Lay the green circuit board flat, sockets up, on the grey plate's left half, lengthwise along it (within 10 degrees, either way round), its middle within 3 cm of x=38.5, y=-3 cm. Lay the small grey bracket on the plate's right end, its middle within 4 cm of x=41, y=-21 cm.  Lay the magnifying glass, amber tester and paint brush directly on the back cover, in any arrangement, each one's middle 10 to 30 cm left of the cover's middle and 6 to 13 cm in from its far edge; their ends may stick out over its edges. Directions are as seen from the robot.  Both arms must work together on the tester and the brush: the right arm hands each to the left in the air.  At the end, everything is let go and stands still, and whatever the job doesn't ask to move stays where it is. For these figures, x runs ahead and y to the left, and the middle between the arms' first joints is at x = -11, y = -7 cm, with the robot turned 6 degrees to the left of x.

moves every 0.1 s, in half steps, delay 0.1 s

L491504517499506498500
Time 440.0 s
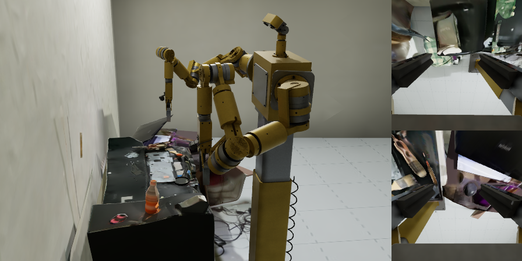C520 R461691808497600500491500600092e495640846 L507667573500600499490501599093e529620536

R502504495 L483508530497510499500
R503504494 L468516564494530497500e458478544
R502502496 L454522593490548494500e440470573
R502502495 L451522592486554492500
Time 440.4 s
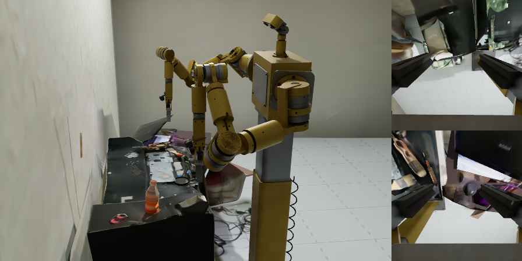C520 R461691808497600500491500600092e495640846 L502670583502600495508505600093e522618543

R502502495 L454522593485560490500
R501502497 L458524593487560489500e450474602
R501502497 L461526589489560485500e460470599
R502502496 L459540574488558484500
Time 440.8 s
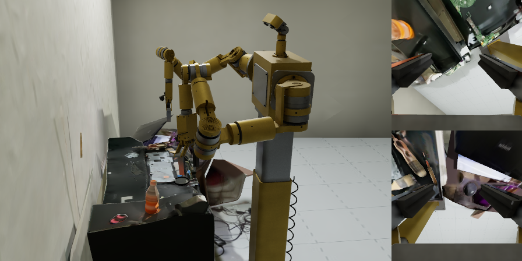C520 R461691808497600500491500600092e495640846 L493675602505598483553512584093e510614565

R502502495 L464556571488558484500
R500502496 L476580555487558482500
R502502496 L483600539488556479500
R502502496 L493614520490548478500
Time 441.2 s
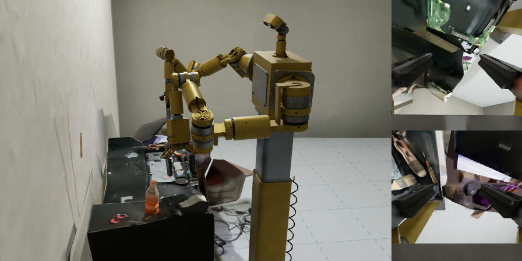C520 R461691808497600500491500600092e495640846 L486688616507596472587508549093e506615584

R502502496 L498622505492540482500
R501502497 L502592499494520490500
R500502496 L504560495
R502502495 L500530496
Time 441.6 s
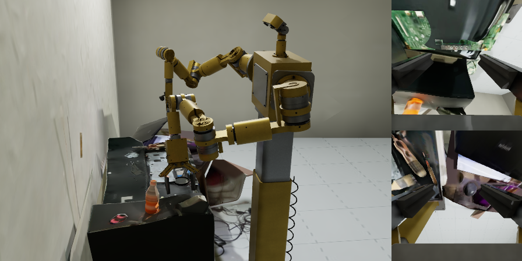C520 R461691808497600500491500600092e495640846 L485708618510593465596500527093e507624593

R502502496 L501510493
R502502496 L497504495
R502502496 L498504497
R500502496 L498504497
R501502497 L497504495
R502502496 L497502495
R502502496 L497502495
R502502495 L497502495
R500502496 L498504497
L498504497
hold
L498502497
L498502497
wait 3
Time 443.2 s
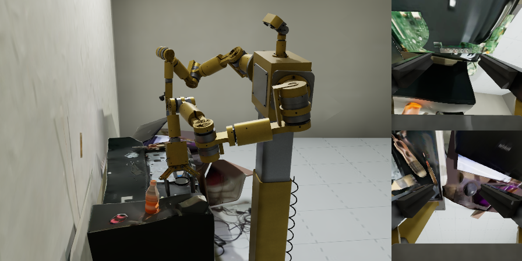C520 R461691808497600500491500600092e495640846 L485710618510593465596500527093e508626593

hold
L501510502
L499520503501500502500
L501522502
L502520499
L502518499
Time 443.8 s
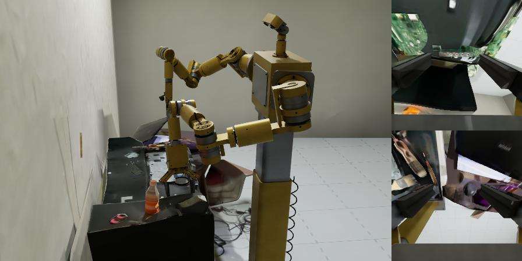C520 R461691808497600500491500600092e495640846 L485714619509593466596500527093e508628593

L502516499
L502508499
hold
hold
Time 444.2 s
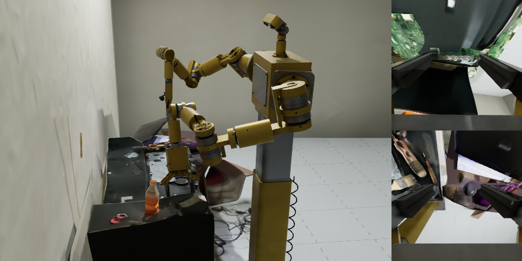C520 R461691808497600500491500600092e495640846 L485716619510593465596500527093e509629593

hold
L499500498502498499460
L500500500502498499460
L500500500500500500460
L498498501500500500460
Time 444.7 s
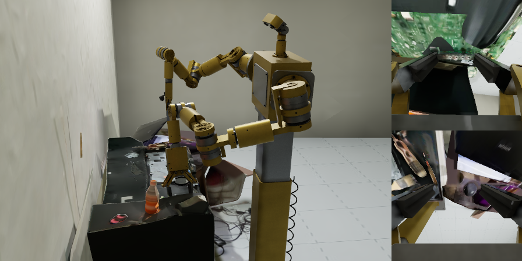C520 R461691808497600500491500600092e495640846 L485716618510593466596500528075e509629593

L500496500500500500460
L498498501500500500460
hold
hold
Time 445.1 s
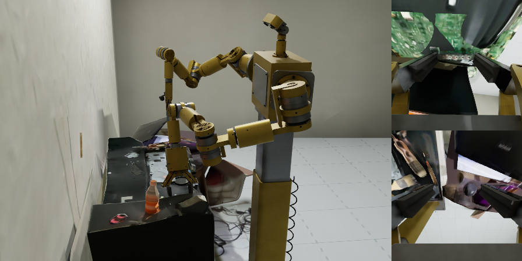C520 R461691808497600500491500600092e495640846 L485716618510593466596500528075e508629593

hold
hold
R491498484500498500500 L500484500
R480498470498496501500 L500468500
R460496433496486505500 L492438514501502502490
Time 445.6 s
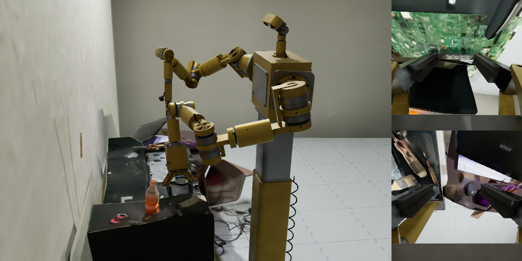C520 R460692806497600500491500600092e494640844 L485714618511593466596499528075e508627593

R443496408494480506500e471472450 L485414529501504502490
R436494391492474507500e470468443 L464434566501528502490
R433494391494468510500 L448460599501550502490
R432492384493466511500 L452480598499556503490
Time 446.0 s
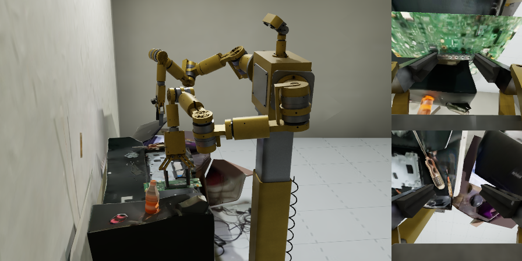C520 R447691788493600495474503597092e489636833 L480701627506594465599499513075e507619602

R433492382493464511500 L457492591499558503490
R434496383494466513500 L462498583498558501490
R435500381492466514500 L464500578499558503490
R439518388494468513500 L466500574501558502490
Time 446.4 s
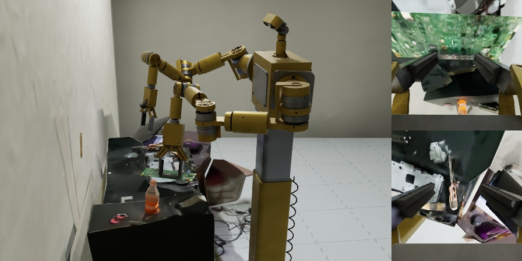C520 R431691764485598487449504586092e486632818 L471700646489593466595499469075e510614618

R441536391495472512500 L467500572500558500490
R455560408498476508500 L466498570500558500490
R465578423498480508500 L467498572500558500490
R480564449499490503500 L464500574499556503490
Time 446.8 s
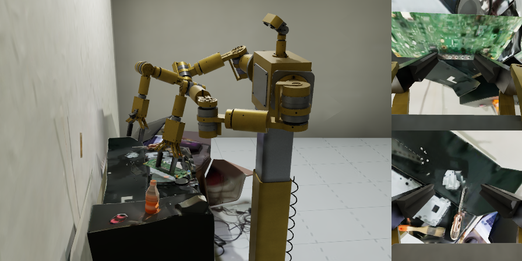C520 R417700743479596480432500574092e486630804 L464700662476594475571499429075e512613624

R493546472 L465500575499556503490
R497520483 L462506583500558500490
R503504494 L456512589500558500490
L466534570500544500490
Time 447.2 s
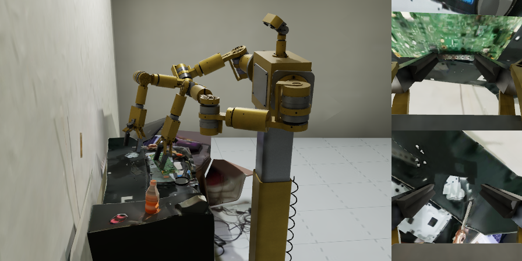C520 R416709738480596480430500572092e487631798 L455701680466593488532500405075e514613629

L479552551500532500490
L492550527500516500490e512516516
L501538506e506508506
L498524497
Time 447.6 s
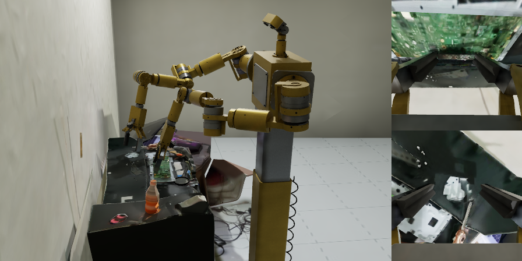C520 R416709738479596480430500572092e487631798 L451710689465594496512500401075e518616635

L501520497
L502510499
L500504500
hold
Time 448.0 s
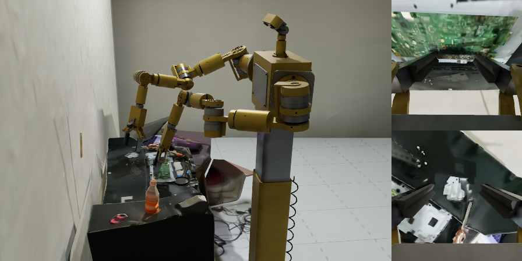C520 R416709738479596480430500572092e487631798 L451713689465593495512500401075e518617635

hold
hold
hold
R501510497500498500493
R503522494498498501493
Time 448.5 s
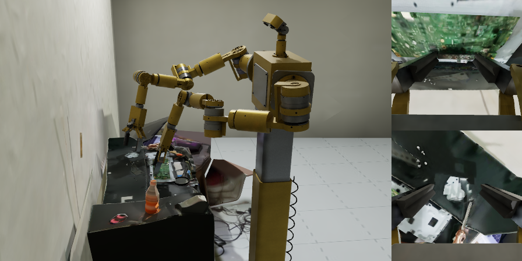C520 R415709738479596480430500571091e487631798 L451713689465593495513500401075e518617635

R504524495498500501494
R503524501
R501520502
R501518502
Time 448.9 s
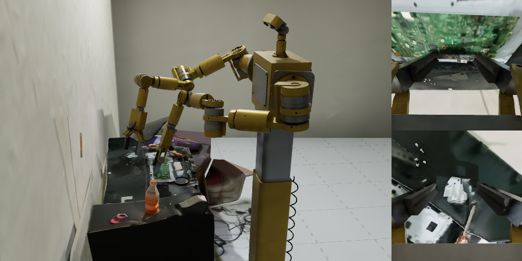C520 R416713736479595479430500571085e488634798 L451713689465593495513500401075e518617635

R502510499
hold
hold
hold
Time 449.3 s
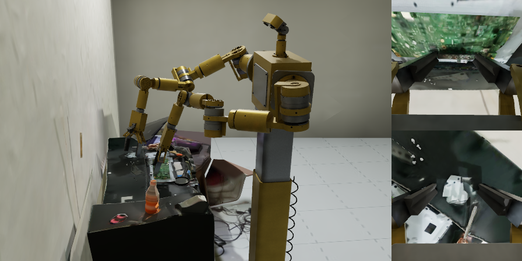C520 R416715737479595479430500571085e488635798 L451713689465593495513500401075e518617635

R500500500500500500495 L500500500500500500517
R499500503500500500495 L500500500500500500517
R500500500500500500493 L499500498500500500515
R500500500500500500493 L500500500500500500506
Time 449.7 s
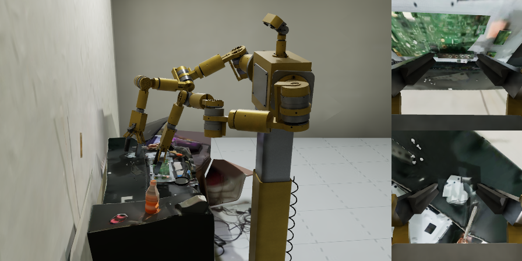C520 R416715737479595479430500571080e488635798 L451713689465593495513500401088e518617635

R500500500500500500493
R500500500500500500493
R500500500500500500493
R500500500500500500493
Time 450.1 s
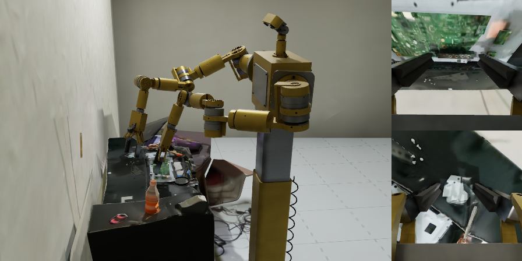C520 R416715737479595479430500571071e488635798 L451713689465593495513500401090e518617635

R500500500500500500493
R500500500500500500493
R500500500500500500493
R500500500500500500493
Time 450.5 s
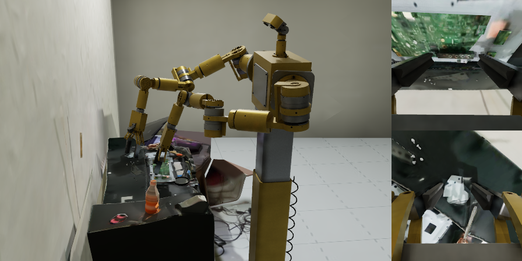C520 R416715737479595479430500571061e488635798 L451713689465593495513500401090e518617635

R500500500500500500493
R500500500500500500495
R500500500500500500495
R500500500502500499507
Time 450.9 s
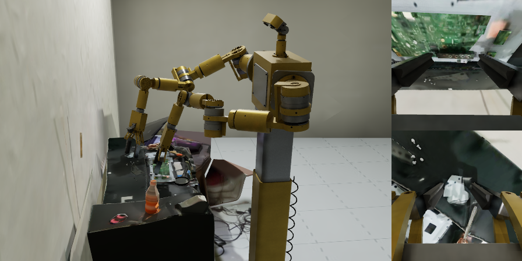C520 R416715737479595479430500571060e488635798 L451713689465593495513500401090e518617635

hold
hold
hold
hold
